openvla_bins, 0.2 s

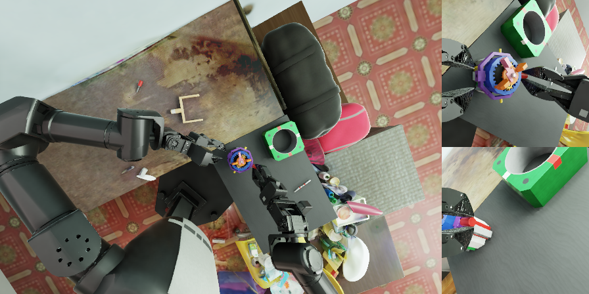R 142 84 745, -28 -58 77, -40 80 45, 14. L 4 27 713, 65 23 72, -42 90 10, 29. Camera 819, 0 11 -99

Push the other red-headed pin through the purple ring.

128 128 128 128 128 128 0 127 127 128 128 128 128 79
